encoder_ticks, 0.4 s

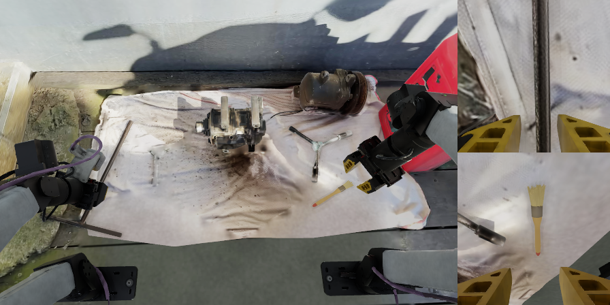R joints -8 86 58 -71 -15 53, 212 -295 88, -12 27 -95, -88 -47 -2, 36. L joints 15 71 27 -29 11 31, 219 338 13, 32 -10 -94, -30 -95 0, 28. Camera 10 2 710, 40 -1 -92, -2 -100 0
1963,3032,2709,1239,1882,2649,36,2218,2860,2355,1716,2169,2401,28

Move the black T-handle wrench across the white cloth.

1965,3015,2720,1194,1879,2652,36,2210,2868,2355,1718,2160,2392,28
